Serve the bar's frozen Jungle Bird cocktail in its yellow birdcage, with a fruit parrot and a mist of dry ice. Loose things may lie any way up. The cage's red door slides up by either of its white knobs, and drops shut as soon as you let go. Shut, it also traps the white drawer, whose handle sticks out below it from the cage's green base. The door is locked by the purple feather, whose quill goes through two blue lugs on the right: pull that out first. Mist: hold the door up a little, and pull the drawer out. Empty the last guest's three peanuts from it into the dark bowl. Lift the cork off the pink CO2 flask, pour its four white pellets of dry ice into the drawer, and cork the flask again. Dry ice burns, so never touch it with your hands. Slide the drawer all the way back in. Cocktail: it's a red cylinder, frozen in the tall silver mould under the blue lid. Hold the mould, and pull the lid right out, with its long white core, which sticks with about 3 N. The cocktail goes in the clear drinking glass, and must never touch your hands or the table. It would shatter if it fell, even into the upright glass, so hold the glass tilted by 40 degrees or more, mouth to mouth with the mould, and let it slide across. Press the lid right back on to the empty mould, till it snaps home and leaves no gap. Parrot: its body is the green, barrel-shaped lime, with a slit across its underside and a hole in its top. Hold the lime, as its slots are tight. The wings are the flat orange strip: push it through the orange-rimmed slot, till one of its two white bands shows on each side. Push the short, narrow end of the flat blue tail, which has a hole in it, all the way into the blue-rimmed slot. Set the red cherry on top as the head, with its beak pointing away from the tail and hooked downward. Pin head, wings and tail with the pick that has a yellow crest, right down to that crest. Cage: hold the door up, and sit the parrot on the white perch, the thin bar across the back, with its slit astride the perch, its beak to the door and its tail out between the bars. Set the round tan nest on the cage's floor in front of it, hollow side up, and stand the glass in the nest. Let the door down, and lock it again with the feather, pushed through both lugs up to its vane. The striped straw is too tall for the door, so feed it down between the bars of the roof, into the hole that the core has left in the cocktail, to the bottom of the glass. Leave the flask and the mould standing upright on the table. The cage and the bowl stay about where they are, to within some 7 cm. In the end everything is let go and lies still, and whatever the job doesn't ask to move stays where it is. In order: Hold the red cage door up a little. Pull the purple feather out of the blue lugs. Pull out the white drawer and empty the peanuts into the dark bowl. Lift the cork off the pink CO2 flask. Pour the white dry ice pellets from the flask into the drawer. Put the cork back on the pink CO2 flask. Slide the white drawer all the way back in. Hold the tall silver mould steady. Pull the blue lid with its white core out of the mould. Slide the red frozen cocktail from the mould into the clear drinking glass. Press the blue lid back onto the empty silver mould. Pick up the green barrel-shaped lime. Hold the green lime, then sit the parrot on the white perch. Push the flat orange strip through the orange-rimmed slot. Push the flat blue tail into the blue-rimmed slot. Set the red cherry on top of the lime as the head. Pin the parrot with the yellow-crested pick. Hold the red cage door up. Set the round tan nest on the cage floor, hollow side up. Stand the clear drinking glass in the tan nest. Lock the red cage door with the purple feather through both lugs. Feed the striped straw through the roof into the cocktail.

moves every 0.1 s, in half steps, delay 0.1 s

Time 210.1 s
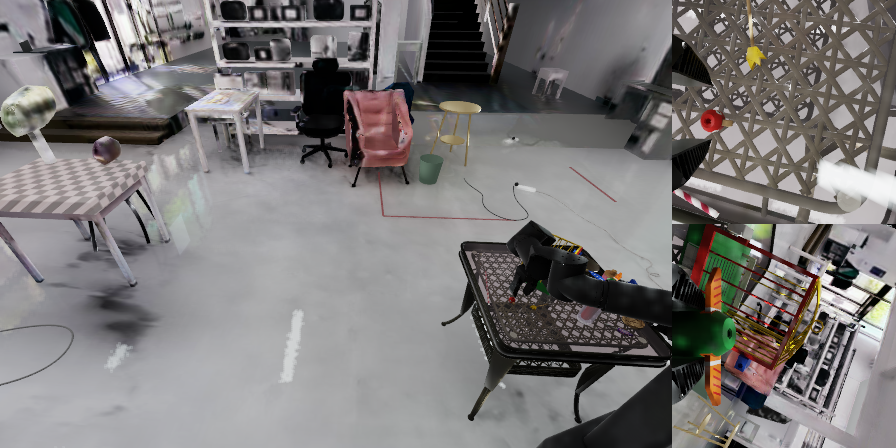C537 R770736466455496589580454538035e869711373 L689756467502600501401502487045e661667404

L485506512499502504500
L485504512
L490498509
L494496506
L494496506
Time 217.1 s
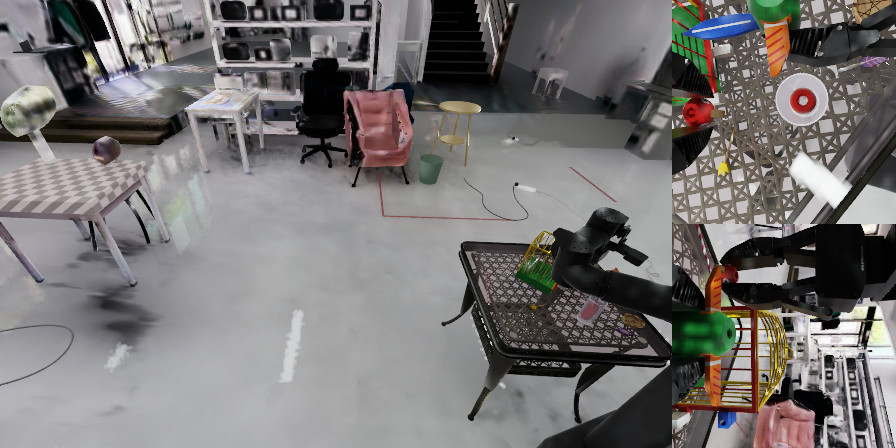C537 R759723460436505577577501564035e873709373 L736723462499600500415499447024e667660412

L539470492500492500490e517464519
L548462491500486500490e525454526
L556454492501486503490
L535472491499492502490
L532474492500494500490
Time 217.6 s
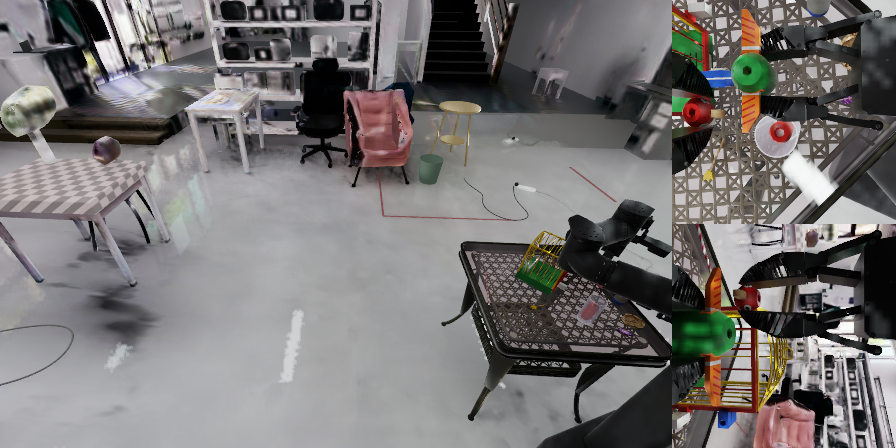C537 R759723460436505577577501564035e873709373 L749714460499600500421499438024e674652418

L534472493500488500490e524456517
L537472492502492501490e526448515
L522476497503494503490
L521484495500494500490
L519486494
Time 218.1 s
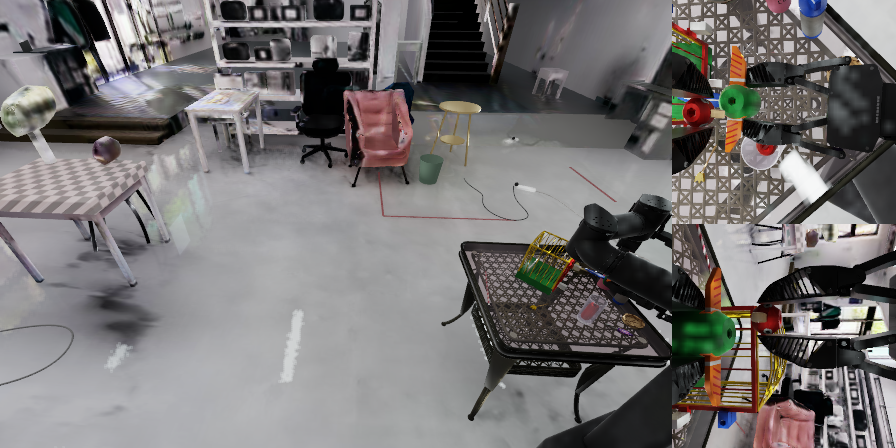C537 R759723460436505577577501564035e873709373 L756708460499600500427500432024e679646421

L512490496500498500490e511470504
L508500496499496502490e510468501
L502506501
L505510498
L507510498500498500490
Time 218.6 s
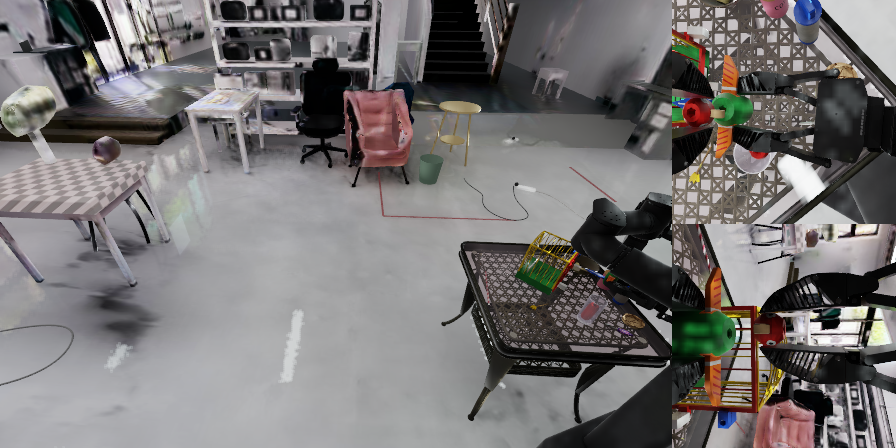C537 R759723460436505577577501564035e873709373 L759708459499600500428499431024e682642423

L507512498
L506510496498498499490e506490502
L503506497e504488501
L497500501
hold
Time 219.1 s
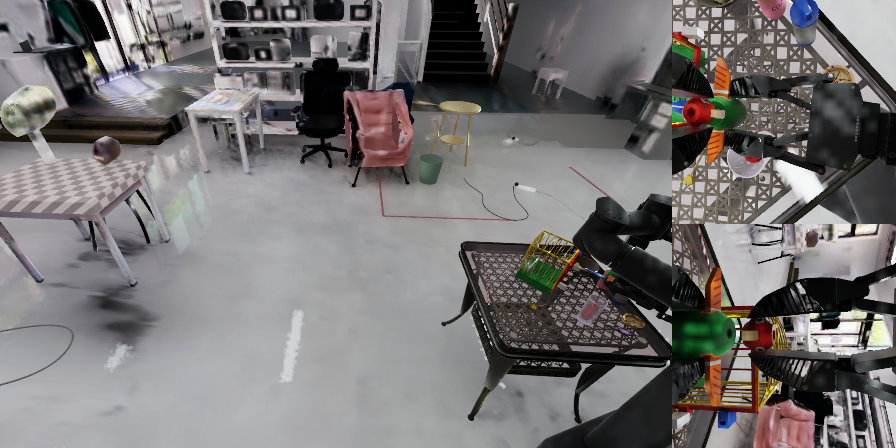C537 R759723460436505577577501564035e873709373 L760709459499600500429500430024e683641423

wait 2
L499508497503500503490
L499512496507500505490
L503514492506500506490
L502514494506500506490
L501510496
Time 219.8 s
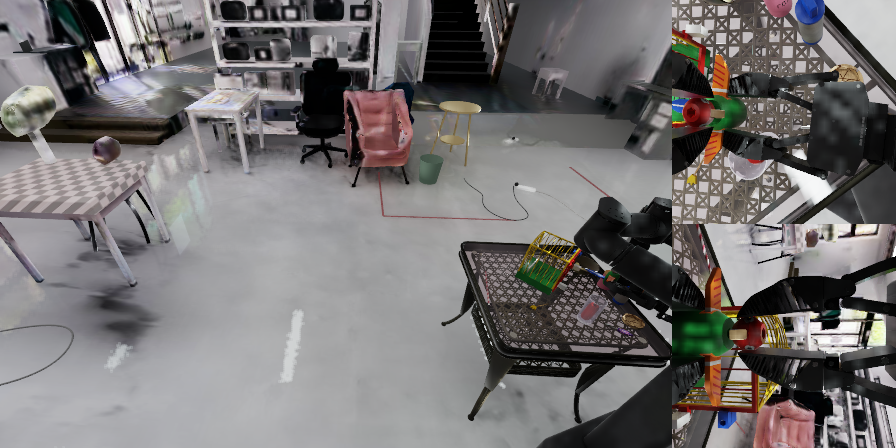C537 R759723460436505577577501564035e873709373 L760712458496600504430500429024e684640424

L499504496
hold
hold
L500500500500500500518
L500500500500500500518
L500500500500500500515
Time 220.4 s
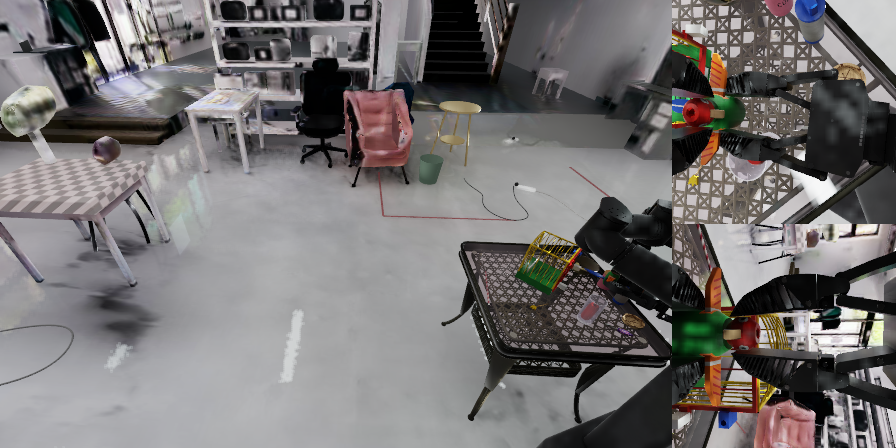C537 R759723460436505577577501564035e873709373 L760712458495600505429500429030e685640424

L500500500500500500506
hold
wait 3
L501470498
L501440496
L504444499
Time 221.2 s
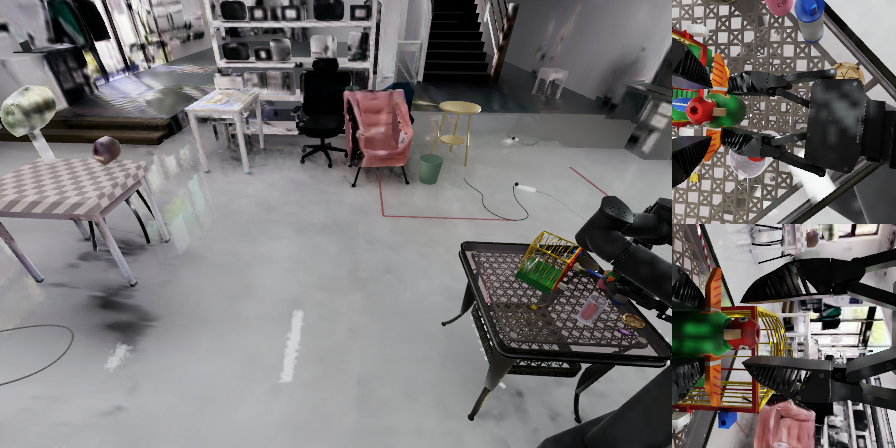C537 R759723460436505577577501564035e873709373 L760709458495600505429500429041e685639424

R501500503 L472480501501486498500
L441504501498470499500
L458506500498478499500
R502498507500504500490 L460512499498480499500
R504496514500506500490 L443520499499470497500e465500477
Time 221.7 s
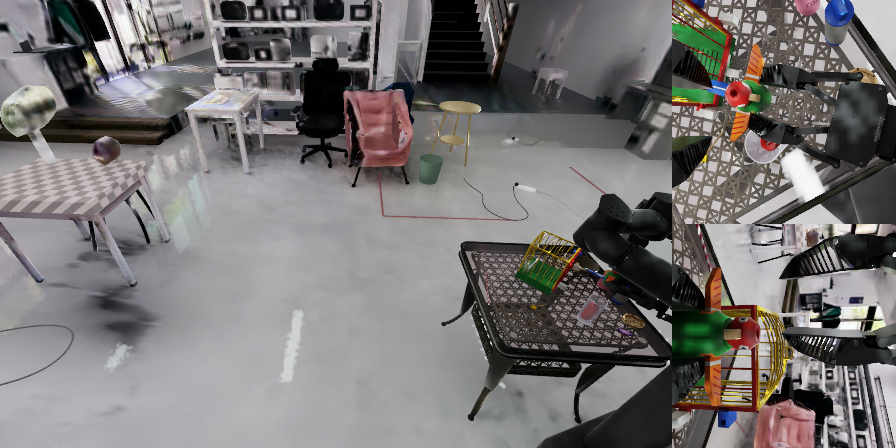C537 R759723461437505577577501563035e873709373 L752705458495600504441501419041e679637420

R502494511 L456518498498478499500e474498483
R505492521502508501490 L458520498498480499500
R510490533502514501490 L447530501499472497500
R507492528500510500490 L454530497498476499500
R502496513 L461536495496480499500
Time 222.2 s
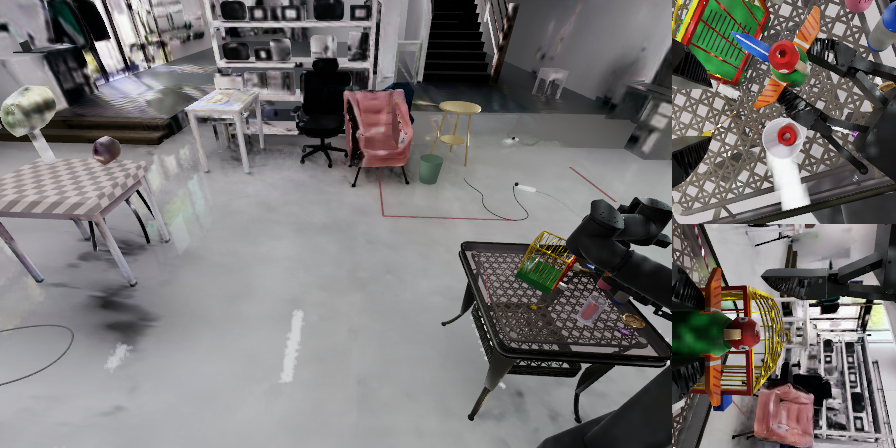C537 R761722466443505582582501557035e870711373 L738711459496600503464501407041e671639415

R501496504 L454544497498476499500
L453546496496474499500
L459548496497478497500
L454554497499476497500
L453560494498474499500
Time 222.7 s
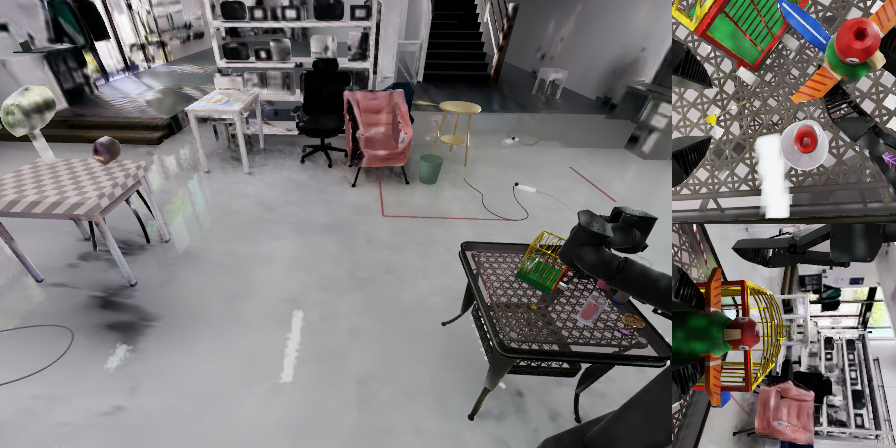C537 R761722467443505582582501557035e870711373 L728721459497600502482501402041e667645412

L472538495498486499500
L474538495496488499500
L466550501499482497500
L456564498498476499500
L472544497498484499500
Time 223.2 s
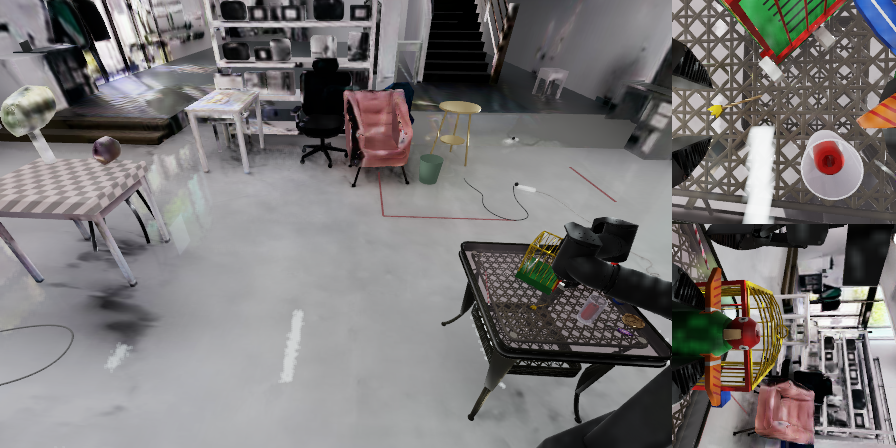C537 R761722467443505582582501557035e869711373 L718734459498600501501501400041e663654408

L476544496498486499500
L468556500499482497500
L465564496497480497500
L476546496498486499500
L480536495498490499500
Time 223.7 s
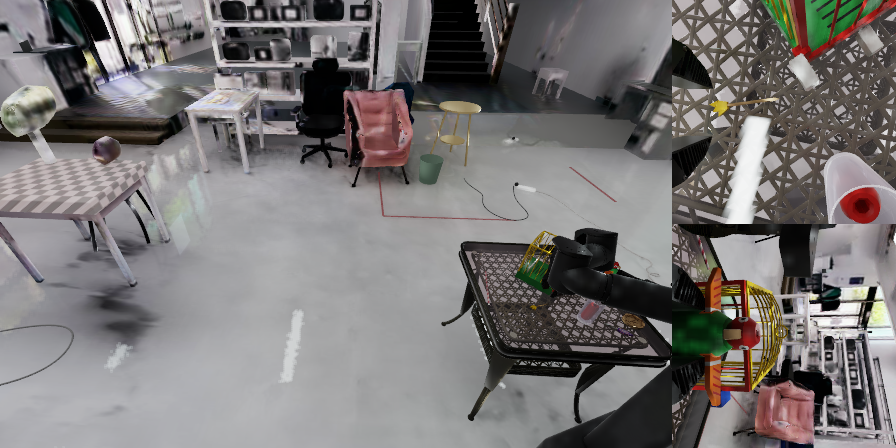C537 R761722467443505582582501557035e869711373 L712745459499600500514500401041e661661405

L481534500499490497500
L481534500498490499500
L486528497498492499500
L491522497500494500500
L491518497501494498500
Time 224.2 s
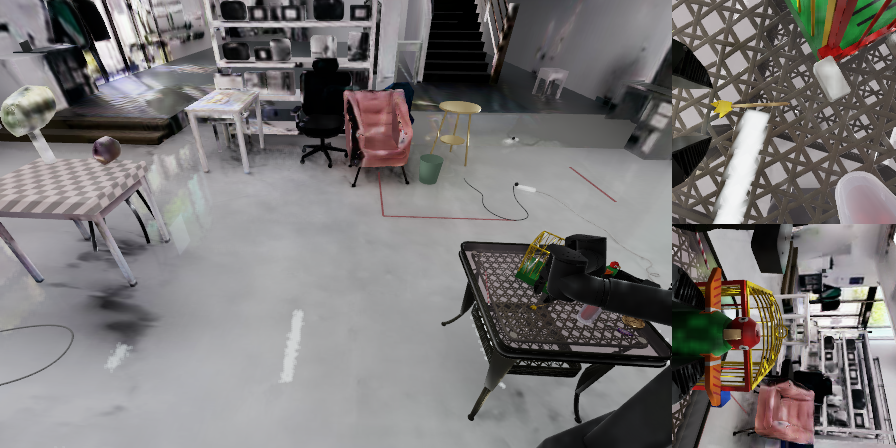C537 R761722467443505582582501557035e869711373 L707753460499600500521500402041e660666403

L492516497
L492514499498496499500
L494512498
L496512499500496500500
L496514499
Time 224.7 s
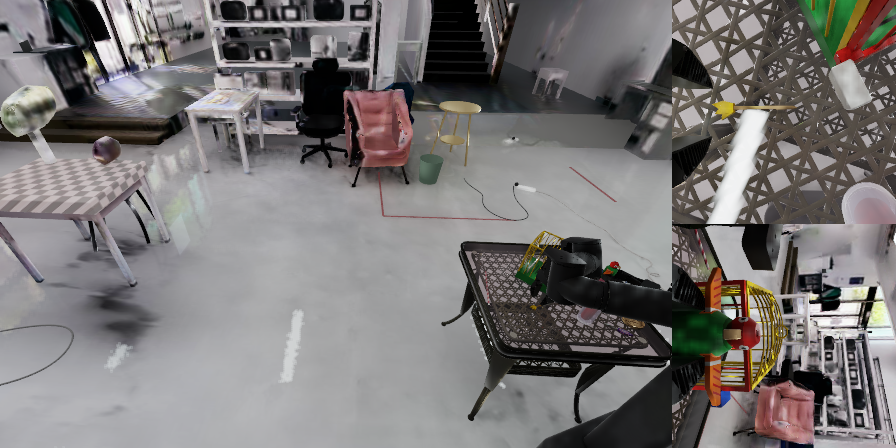C537 R761722467443505582582501557035e869711373 L705756460499600500524500403041e660668402

L496508499
hold
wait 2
L496520499
L494534498
L496536494
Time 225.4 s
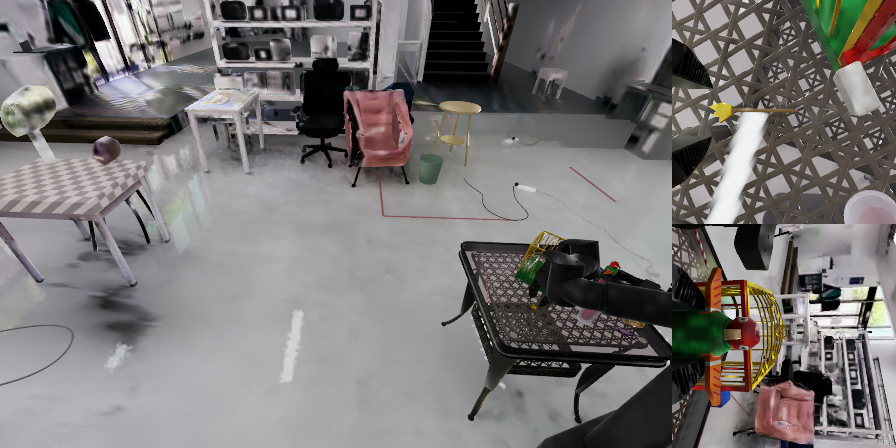C537 R761722467443505582582501557035e869711373 L705759460499600500525500403041e660670401

L498528495
L501524498
L501520498
L501514498
L501514498
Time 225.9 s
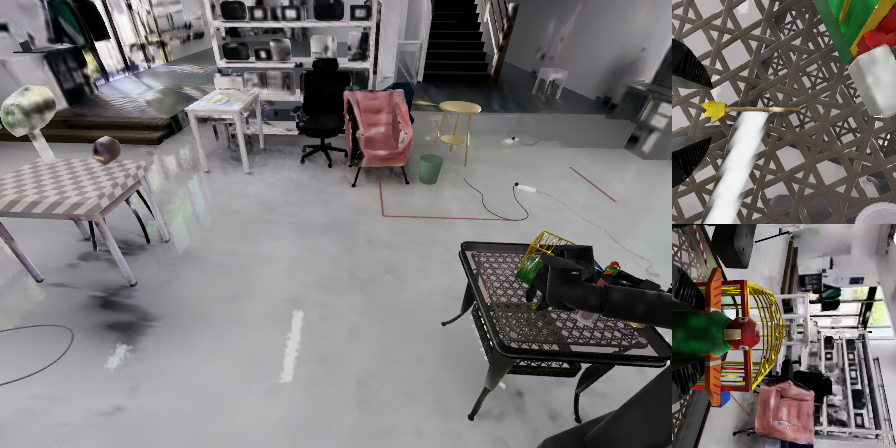C537 R761722467443505582582501557035e869711373 L704765459499600500526500403041e661673401

L502516501
L503518499
L503512499
L503506497498500499460
L503502499500500500460
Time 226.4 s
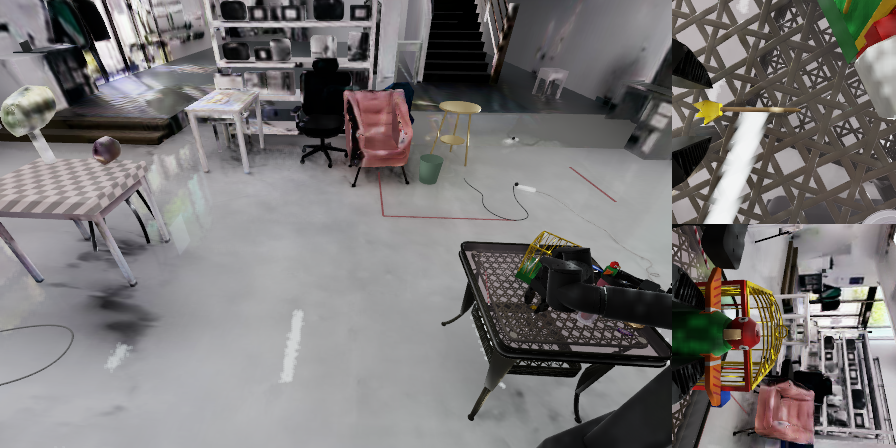C537 R761722467443505582582501557035e869711373 L704768459499600500526500403035e661675401

L503502499500500500471
L503502499500500500481
L501502498500500500481
L503502499498500499481
hold
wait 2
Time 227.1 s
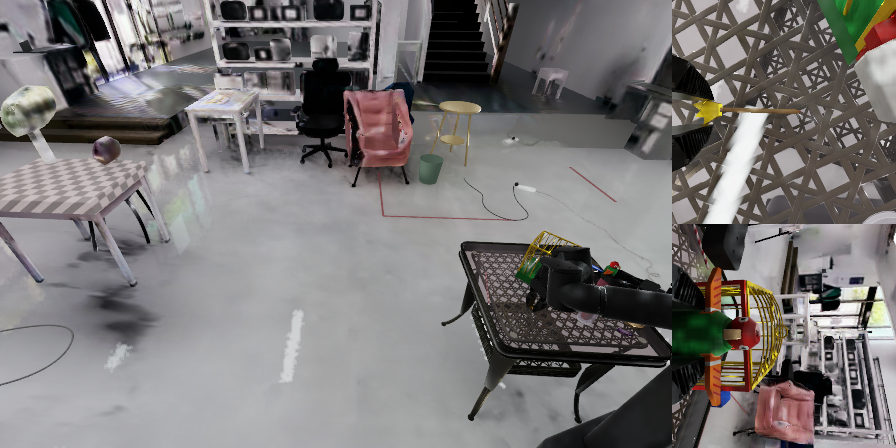C537 R761722467443505582582501557035e869711373 L704768459499600499526499403020e661674401

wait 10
L501482498
L503462499500502500490
L505446510508510496490
L507442517513518494490
L510442520515526493490
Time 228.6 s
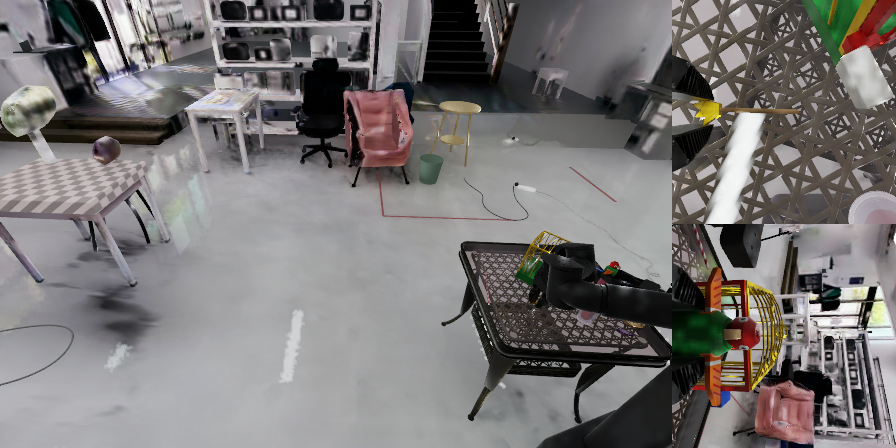C537 R761722467443505582582501557035e869711373 L705761460502600501521501402020e659671400

L515442524518532491490
L513442524518532491490
L513442524518532491490
L513442524520532492490
L514442522520530492490
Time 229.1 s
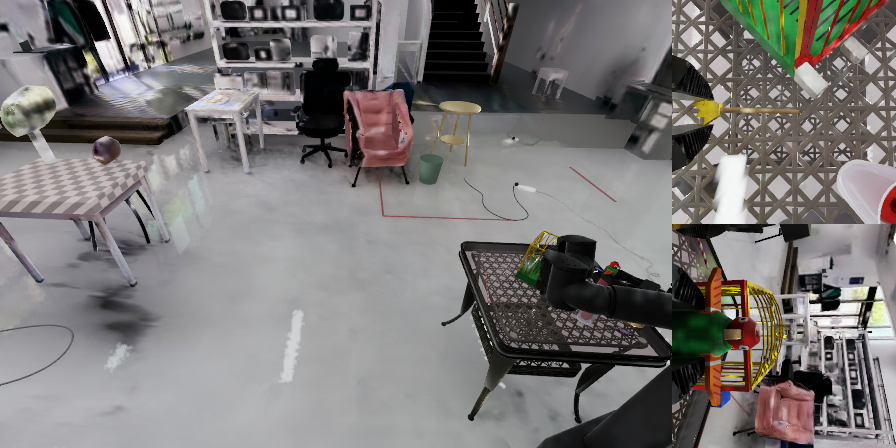C537 R761722467443505582582501557035e869711373 L710745467514598516490518402020e653663392

L514442520520530492490
L515442524522530493490
L514444522521530495490
L514446522521530495490
L514446522523528495490e491500476
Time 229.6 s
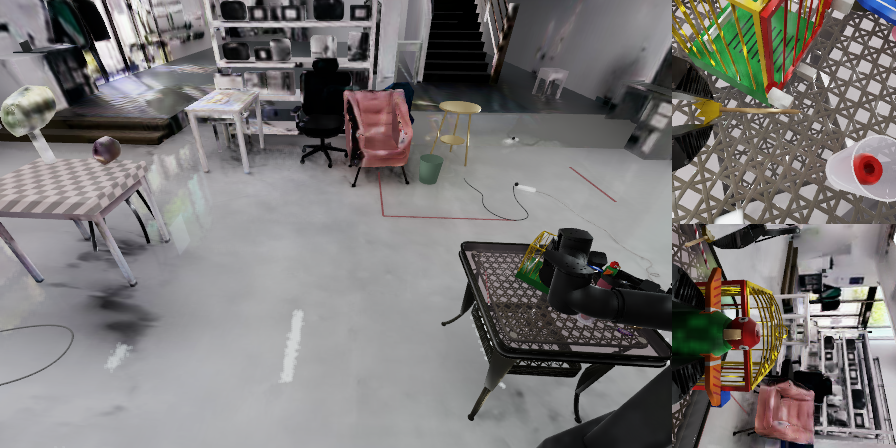C537 R761722467443505582582501557035e869711373 L715733470526593526466534412020e649659386

L512448519525526496490e491502478
L517454512525526496490
L514454513524528498490
L514452513526528498490
L514452515528524497490
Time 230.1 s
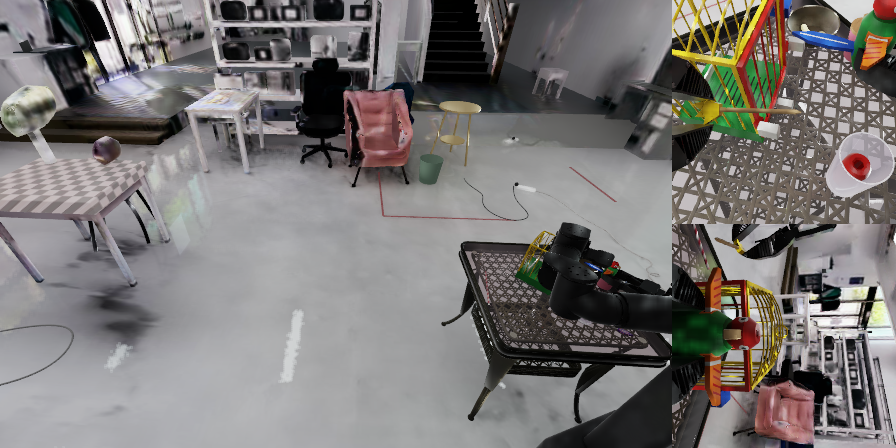C537 R761722467443505582582501557035e869711373 L720721474538585537446552434020e647658382

L516456510528524499490
L516456508527524501490
L519456507529524502490
L519456507530524500490
L520458503529522502490
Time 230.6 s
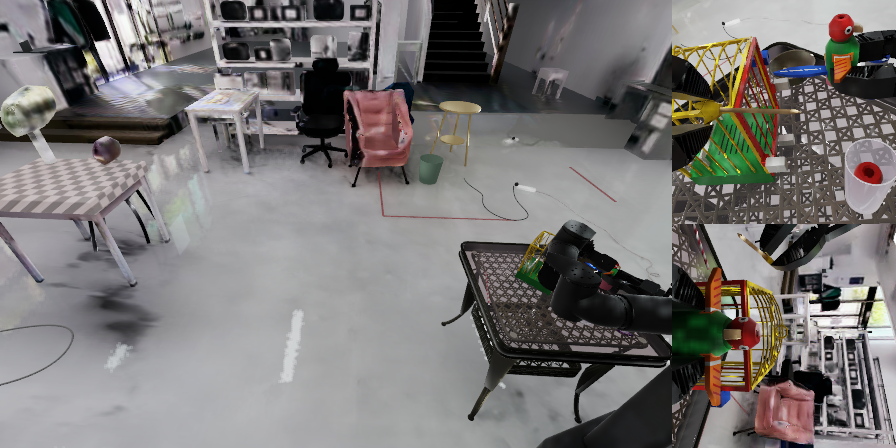C537 R761722467443505582582501557035e869711373 L725711476548574547435566464020e646656379

L518460502531520502490
L524460498531522502490
L523462495530522504490
L525462496533520503490
L523464493535518504490e496510482
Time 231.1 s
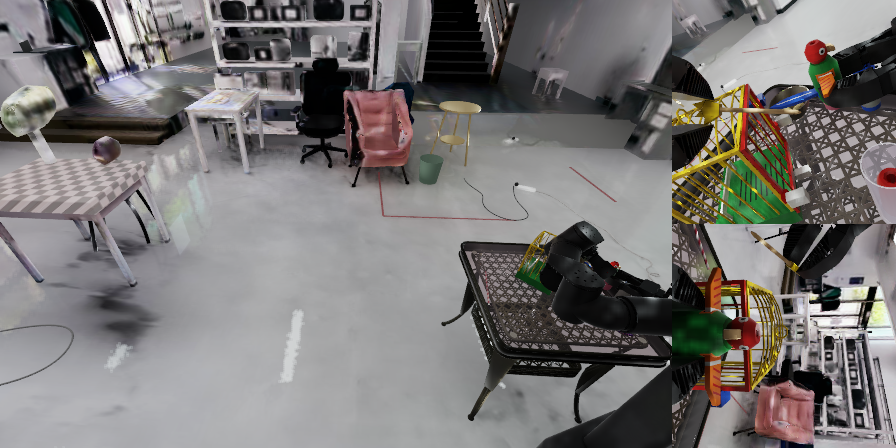C537 R761722467443505582582501557035e869711373 L731701476557560556429570497020e645656376

L525468490532518505490
L528472486532518505490
L528472486534516505490
L528472486532514505490
L529472485534514505490
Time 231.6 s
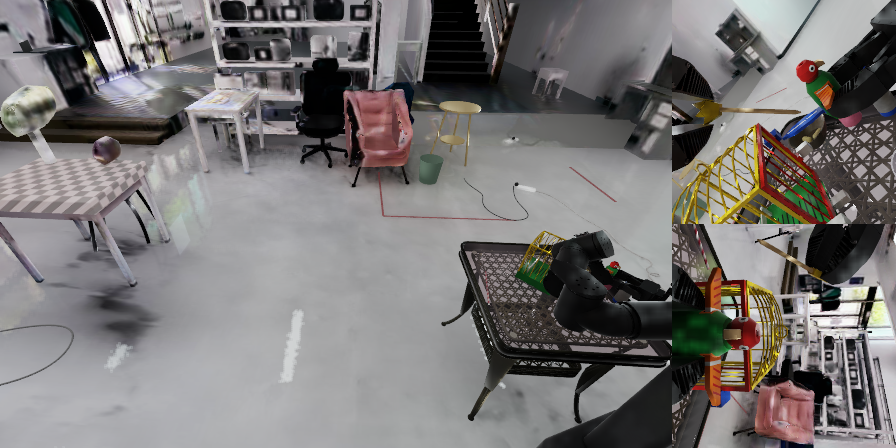C537 R761722467443505582582501557035e869711373 L738694474564545562427562530020e644657372

L529474483534514505490
L530478481534512505490
L531478479534510505490
L532482475534510505490
L532482475534510505490
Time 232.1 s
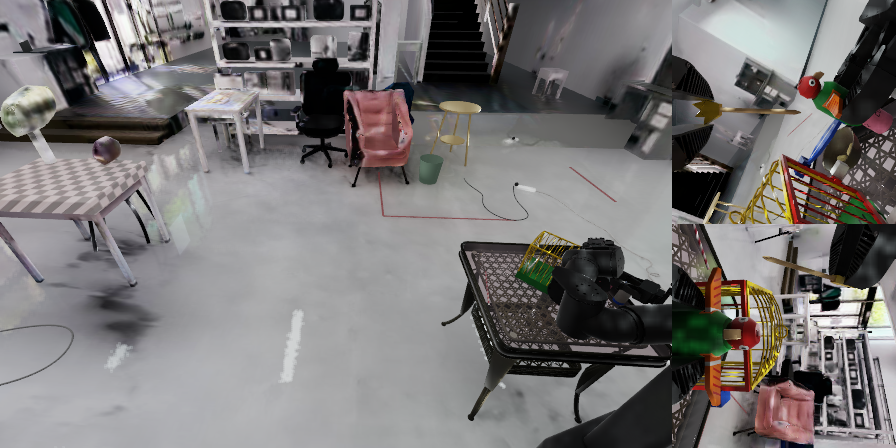C537 R761722467443505582582501557035e869711373 L745687470569528567429543555020e644659368

L533484473534508505490
L531484473536506506490
L519492481518504502490
L516494484515504501490
L518486485524504504490
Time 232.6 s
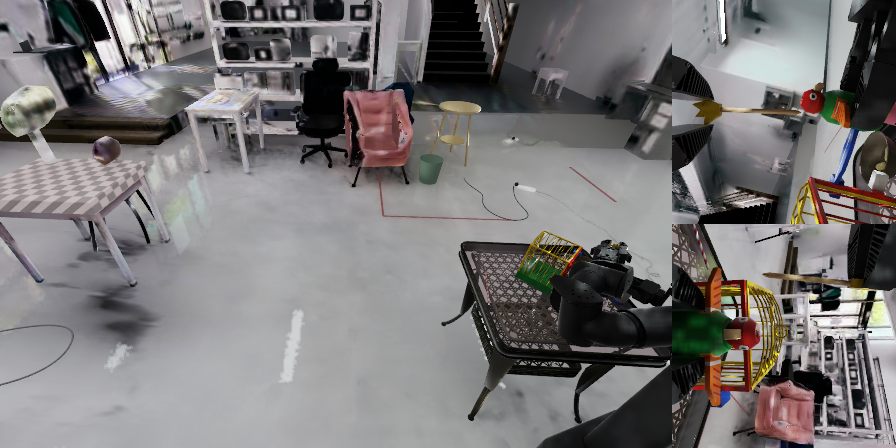C537 R761722467443505582582501557035e869711373 L751684465572513569430522568020e644662366

L522490480520504503490
L515494488510502501490
L511494491510502501490
L511490491514504503490
L512492489513504500490
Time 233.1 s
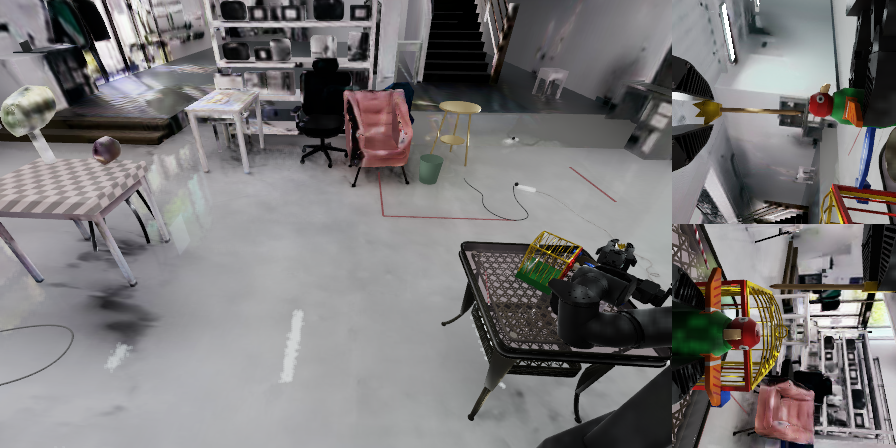C537 R761722467443505582582501557035e869711373 L755682462573505568432508573020e645665366

L512492489513502500490e503518497
L512494489512502502490
L509494493510502501490
L506494496
L501496498
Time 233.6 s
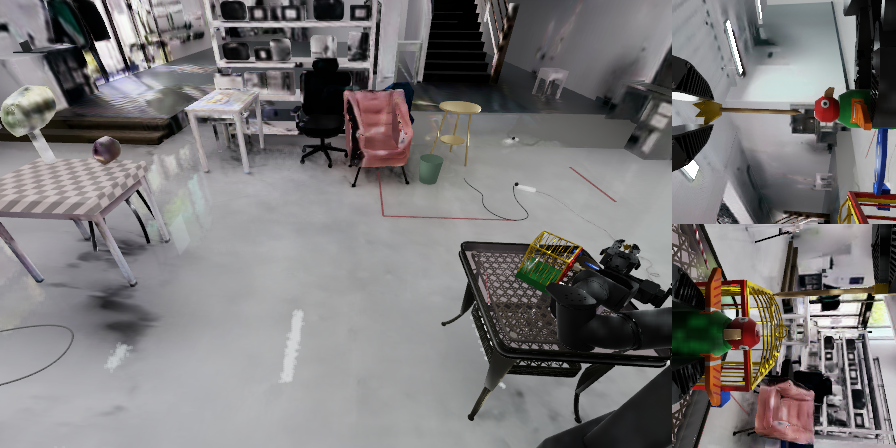C537 R761722467443505582582501557035e869711373 L757681460575500567433500575020e645667366

L501496498
L501496498
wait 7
L511500510
L523502519497500501490
L528504522497500503490
L528500524499498504490
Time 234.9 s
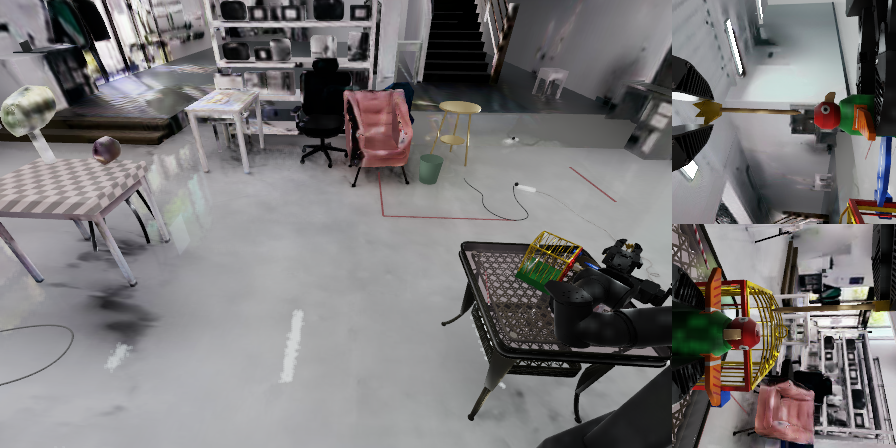C537 R761722467443505582582501557035e869711373 L760681462575500567433501575020e646669370

L516504516
L504510506
L499516504
L499518502
L500518500
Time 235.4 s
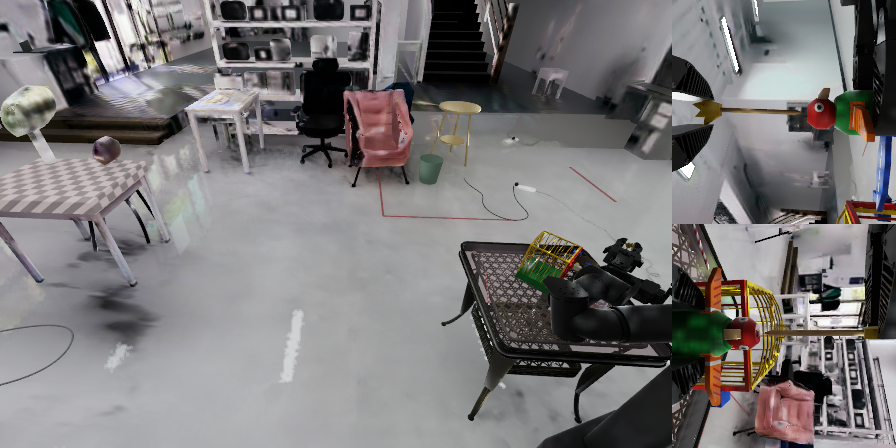C537 R761722467443505582582501557035e869711373 L763683465574502567433500574020e647671374

L502520501
L502524501
L502526501
L502528501
L503528499
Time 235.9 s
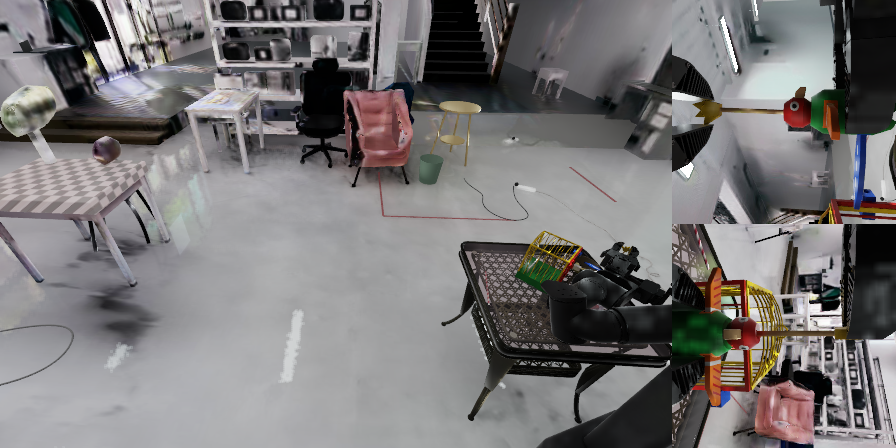C537 R761722467443505582582501557035e869711373 L763688465574501567433500574020e648673374

L500532500
L500536500
L500538500
L500536500
L500526500
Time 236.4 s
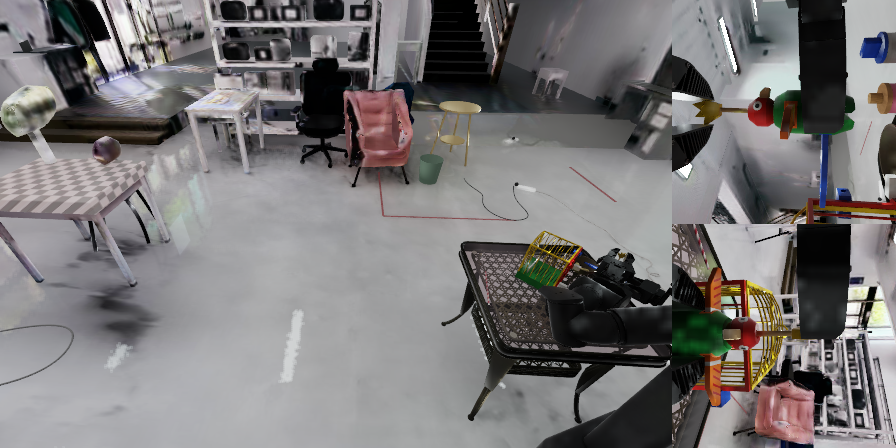C537 R761722467443505582582501557035e869711373 L763695465574501567433500574020e649676374

L500522500
L501520503
L501522503
L500514500
L500512500
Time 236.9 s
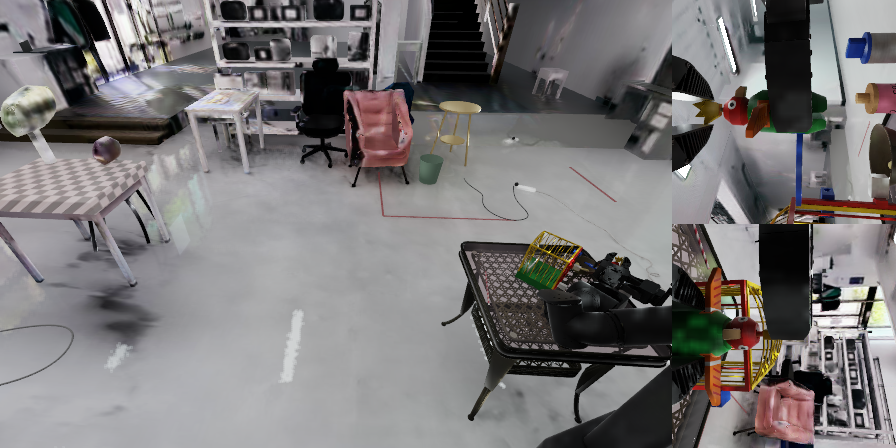C537 R761722467443505582582501557035e869711373 L763700465574502567433500574020e650678374

L500514500
L500516500
L502508501
L502504501
hold
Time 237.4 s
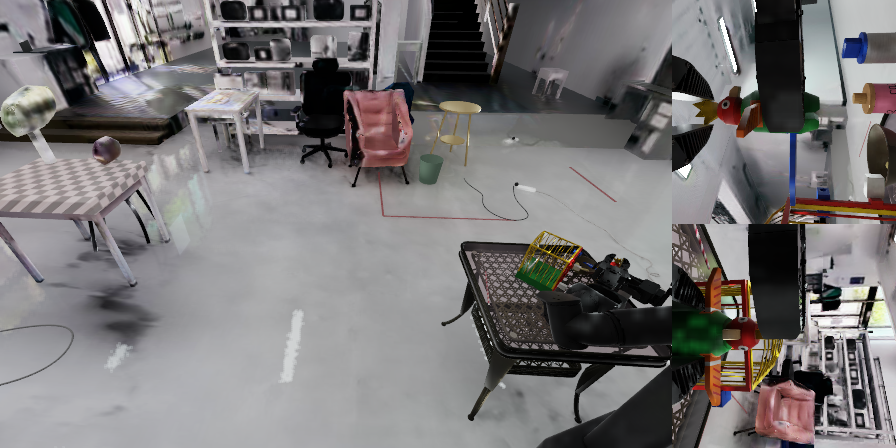C537 R761722467443505582582501557035e869711373 L763701465574501567433500574020e650679374

hold
L500504500
L500504500
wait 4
L500502500497502501523
L500502500497502501523
L500500500500500500519
R500504500 L499496502503500499508
R500504500 L499496502
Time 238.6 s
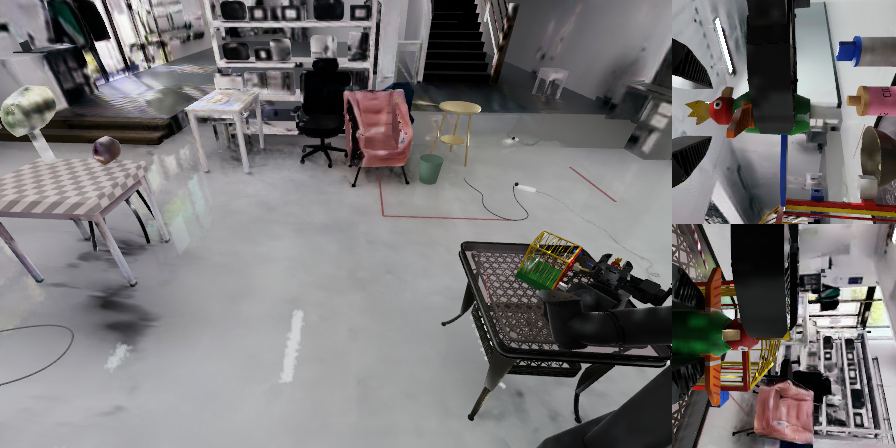C537 R761721467443505582582501557035e869711373 L763703465574503567433501574041e650679375

L499496502
L500494500
L500494500
L479490480
L459482460
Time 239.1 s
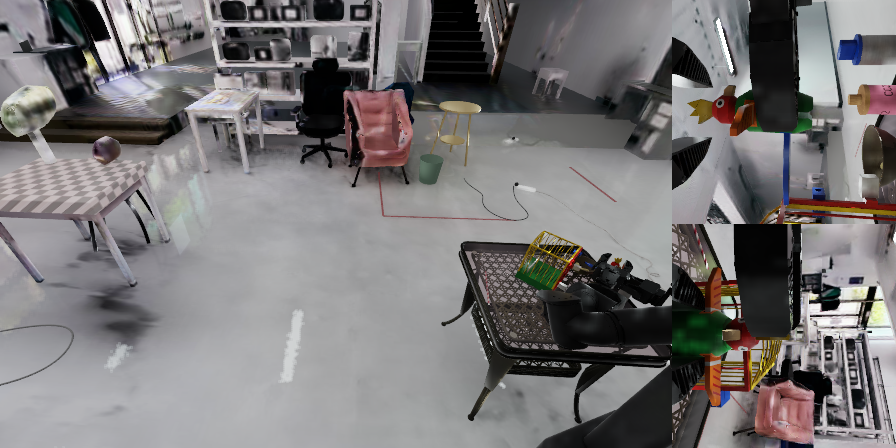C537 R761722467443505582582501557035e869711373 L762702464575502567433501575042e650678374

L460484463
R502530507501496498490 L478500484494496492500
R502560511499492497490 L489514496491494484500
R507576515495492496490 L487524500488494481500
R505550510497496497490 L491518501492496487500
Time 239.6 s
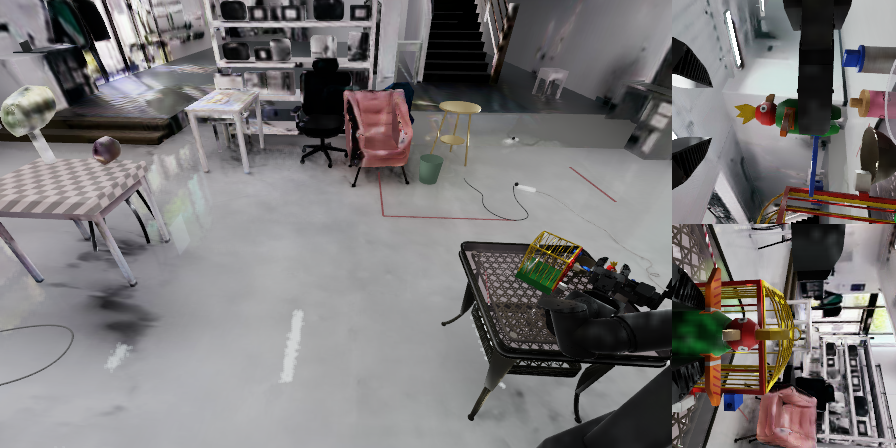C537 R761729468440506580580501560035e869712375 L755702459573500569432509573042e647676366

R505550510499494497490 L491518501492496487500
R502560511499490497490 L489518502489494482500
R507576515498492495490 L487526502488494481500
R506550513e487510502 L492518499491496489500
R502520505e489506494 L489524501489494483500
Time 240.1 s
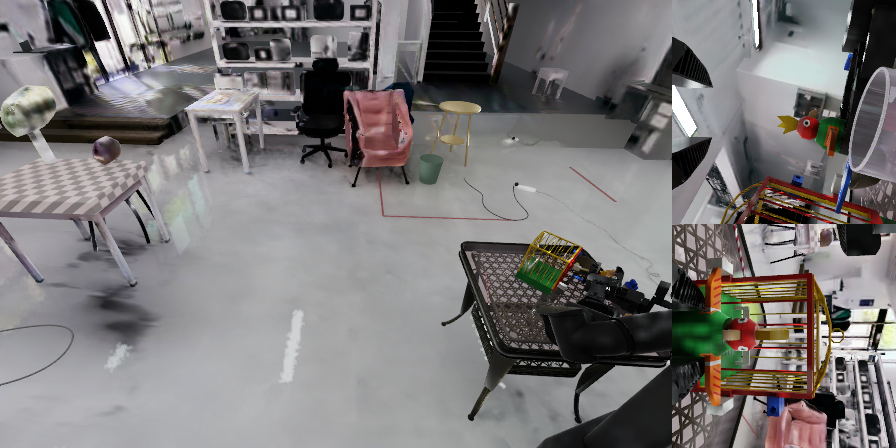C537 R762745471435509575576500565035e868713378 L752708459569497572431526568042e649680365

L482528504484492473500
L480542502481492470500
L478540501481490470500
L481542500480490472500
L480540502480490472500
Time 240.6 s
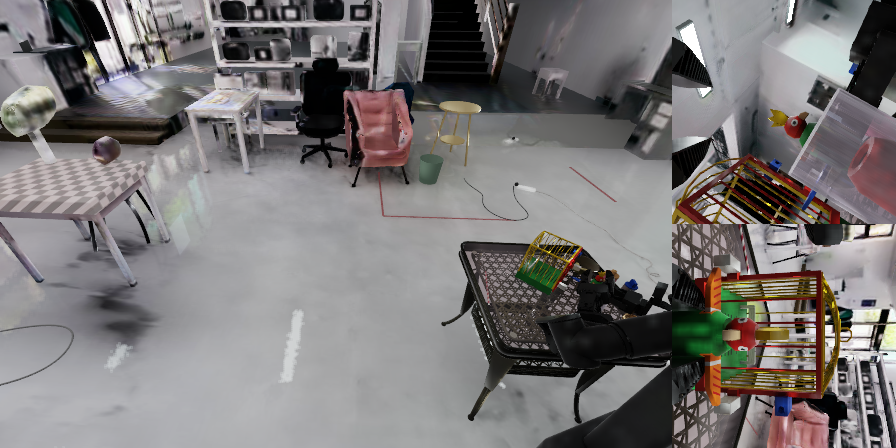C537 R762745471435509576576500565035e867714377 L747716460562492578437554556042e652686364

L480540502481490470500
L478540501481490470500
L478540501480490472500
L480538502482490473500
L480536502483490471500e514524484
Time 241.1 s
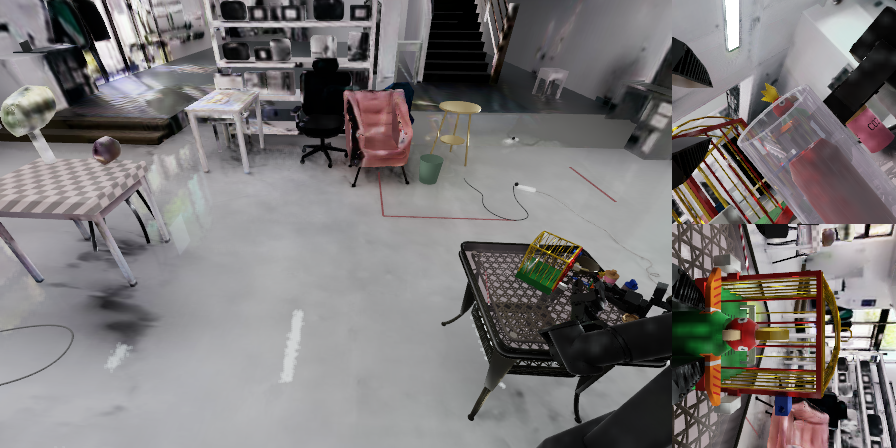C537 R762745471435509576576500565035e867714377 L742726461552491585451578538042e655692362

L478538501481490470500e513522481
L478538501481490470500
L480536502483490471500
L480538504482490473500
L480538504480492472500
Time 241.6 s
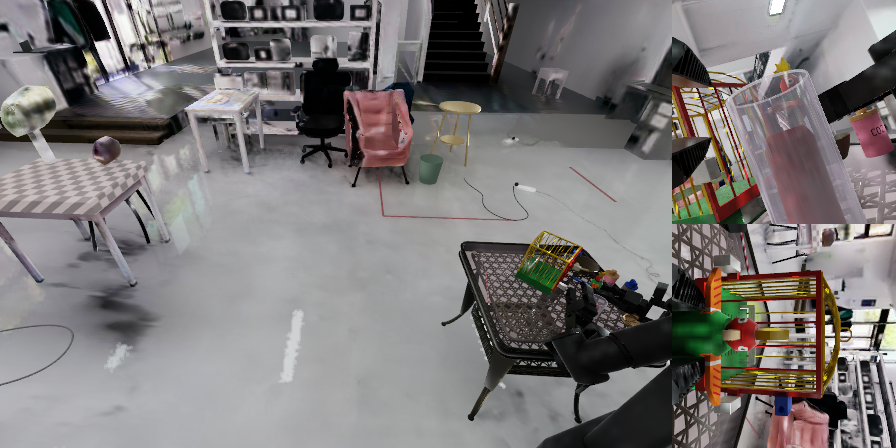C537 R762745471435509576576500565035e867714377 L736737461542494590472594519042e658696359

L489520502489494483500
L490516503492494487500
L487522502489494482500
L487522502491494484500
L491512501494496492500
